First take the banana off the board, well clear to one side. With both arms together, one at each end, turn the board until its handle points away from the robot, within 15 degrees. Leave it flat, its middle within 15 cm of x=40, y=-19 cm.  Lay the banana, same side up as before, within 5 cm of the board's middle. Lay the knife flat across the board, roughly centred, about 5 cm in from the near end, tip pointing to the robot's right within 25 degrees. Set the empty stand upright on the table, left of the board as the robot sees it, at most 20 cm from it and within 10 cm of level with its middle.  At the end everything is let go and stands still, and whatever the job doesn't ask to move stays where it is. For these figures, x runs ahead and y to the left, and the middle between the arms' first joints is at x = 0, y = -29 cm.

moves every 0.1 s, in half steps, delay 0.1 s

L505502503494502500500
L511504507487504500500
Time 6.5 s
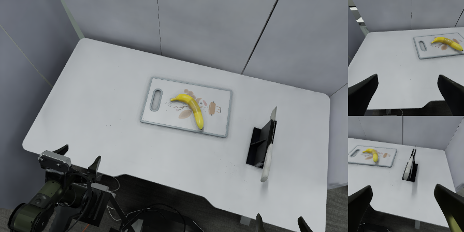C567 R570673253507547588600497494100 L434678298522556580595506470100

L524508516473508500494
L534508523460510500494
L550510533448510500494
L562514539442508501500
L575520546438502503495
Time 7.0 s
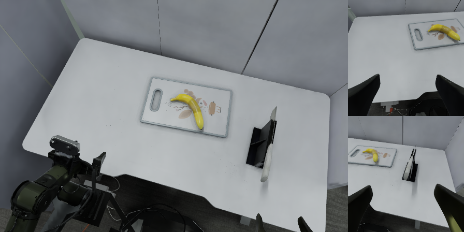C567 R570673253507547588600497494100 L439681302524574562593501464093

L583522552440498504500
L588526561446488508495
L595528569452482509500
L607532575458474507495
L616536583464468505500
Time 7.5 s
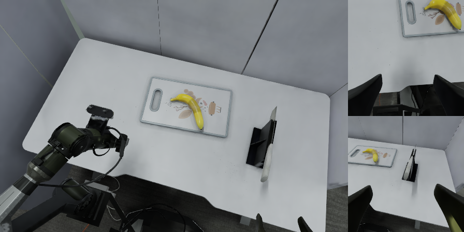C567 R570673253507547588600497494100 L457686313518595527595491470085

L624540589471462503500
L629544592477458501500
L634542594484452495494
L634544594489450493494
L634544594495448489494
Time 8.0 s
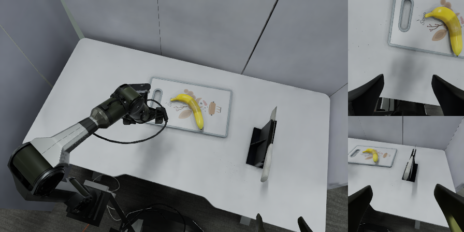C567 R570673253507547588600497494100 L482696332510599511600490500079

L636544594498448486500
L634544594500448481500
L634542594502446479500
L620538584502452479500
L609534573502456479500
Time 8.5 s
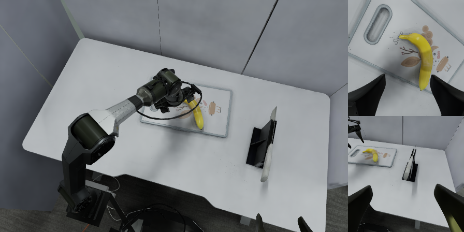C567 R570673253507547588600497494100 L508706352515598513591481536074

L579526551503468482500
L557518535502478487500
L535508518501488491500
L522502510503494495500
L513500502
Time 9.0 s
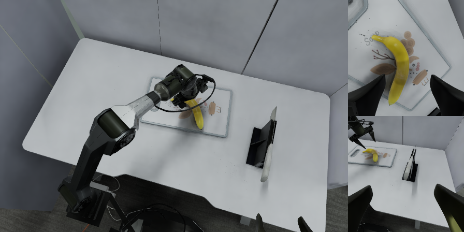C567 R570673253507547588600497494100 L520711362520596517581474552074

L511498501
L511500501
L511500501
L511498501
L511500501
L509500501
L509500501
L509500501
L511500501
L509500501
L509500501
L507500502
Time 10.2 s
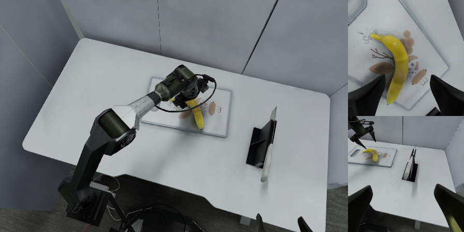C567 R570673253507547588600497494100 L521711362521596517580473553074

L507500502
L507500502
L507500502
L507500502
L507500502
L505498503
L505498503
L503500503
L503500501
hold
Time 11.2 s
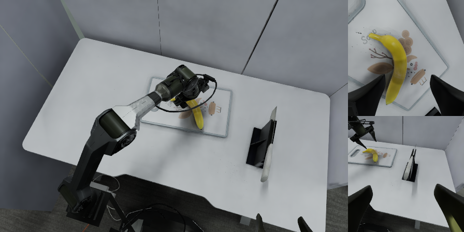C567 R570673253507547588600497494100 L522711362521596518580473553074

L504510499501504502489
L506520498499506504489
L507542496498514507491
L510556493497518511495
L510568491495522512500
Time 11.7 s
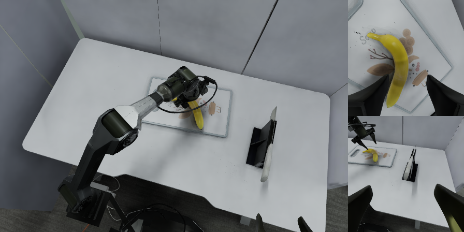C567 R570673253507547588600497494100 L522715361519597516582475551061

L512572490495522512500
L508560491499518509500
L506546494499512504500
L508528498501508502500
L503520497
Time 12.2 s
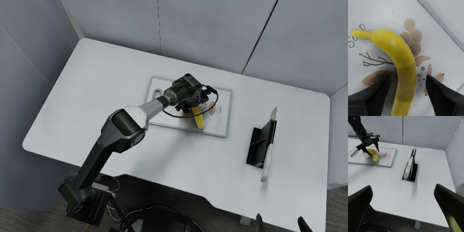C567 R570673253507547588600497494100 L524727360515598512589481542060

L501514496499504503492
L501508497501502502492
L499506498500502500460
L501504497500502500460
L499504498500502500462
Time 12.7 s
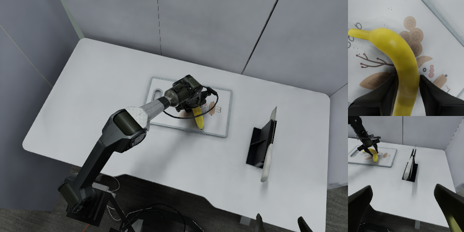C567 R570673253507547588600497494100 L524729360515598512589482541036

L499504498501502502467
L499504498501502502467
L499504498500502500467
L499504496
L499504498
L499504498
L499504498
L499504498
L499504496
L499504496
L499504496
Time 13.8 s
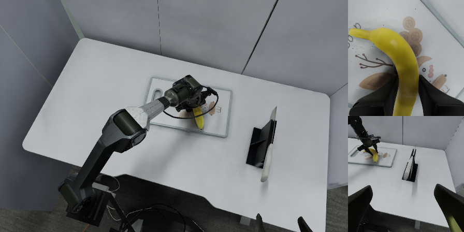C567 R570673253507547588600497494100 L524729360515598512589481541033

L499504496
L497494497
L495484497
L476462497500504500490
L460440498502506499490
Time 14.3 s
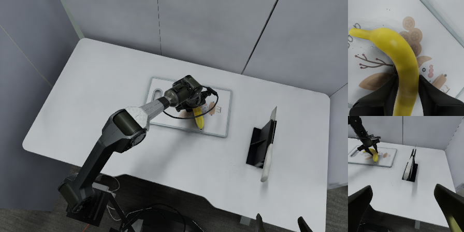C567 R570673253507547588600497494100 L524728359515598512590482540033

R498502507494498500492 L424428499504514499490
R498504513487494500491 L397424505505522496490
R497508530474488498487 L365446504503534497490
R495508544465484494491 L349468505503544497490
R495512564455480491487 L339486500502552499490
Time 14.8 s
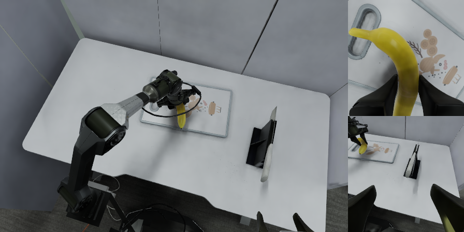C567 R570675256503555583600497498086 L504719357515598509595483525033

R493514580450476488491 L336492497502558499490
R492520595450472488487 L338494496502560499490
R490522604452470486491 L338492496504560499490
R493526618457466482487 L338492496504560499490
R492530628463464482491 L336494492502560499490
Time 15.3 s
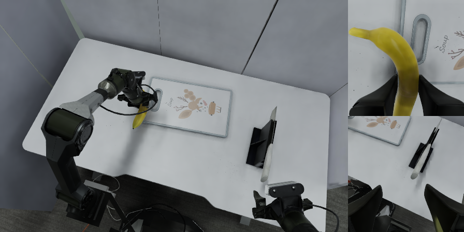C567 R567680272495582556598494519065 L469719355517599501597483485033

R490536641471462482487 L338496490500560500490
R488538648478462482491 L340498483497560499490
R486542655486462481487 L358512481496550499490
R487546659492460482491 L375524482495542497490
R487546661498460482487 L407542485495528497490
